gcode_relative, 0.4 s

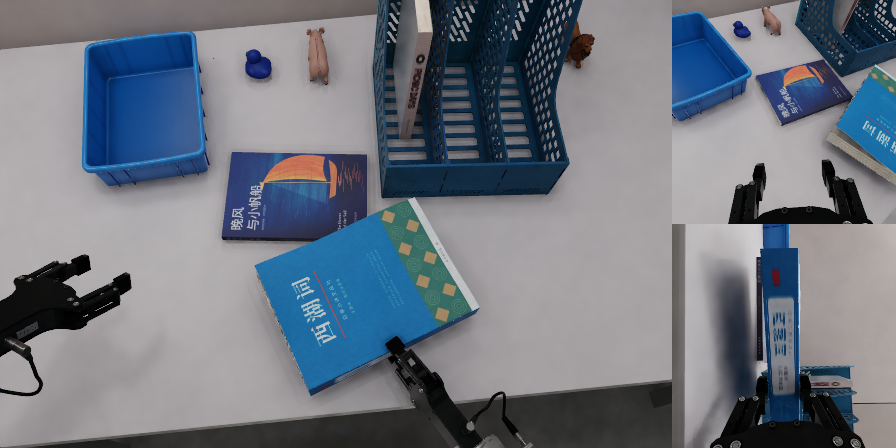R 354 -53 56, 88 47 -5, 4 2 100, 30. L 449 262 186, 60 -57 -56, -54 -81 24, 55. Camera 207 40 750, 43 -6 -90, -13 -99 0

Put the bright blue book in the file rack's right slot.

T1 G91 G1 X-57.7 Y-78.4 Z-7.5 A-0.2 B-0.6 C-1.2 S0.0
T2 G91 G1 X52.7 Y-69.7 Z-32.4 A5.0 B-0.3 C9.5 S61.2
